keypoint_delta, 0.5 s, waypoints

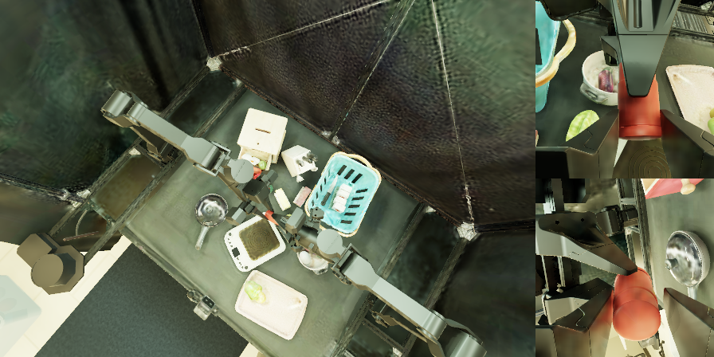R 26 762 85, -81 31 50, 16 93 -33, 32. L 2 760 103, 62 53 -58, -58 -18 -79, 22. Camera 971, 0 96 26, 100 0 0

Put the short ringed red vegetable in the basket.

R500499501503514494497483505 L500501500504501505497499495
